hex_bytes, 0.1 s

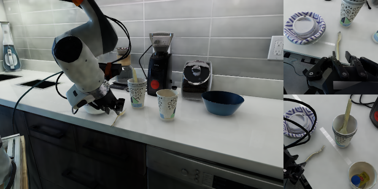R -117 299 647, 15 76 63, 97 -1 -23, 38. Camera 357, -1 34 94, 100 2 0

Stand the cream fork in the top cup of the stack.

7EC80485F800800800931
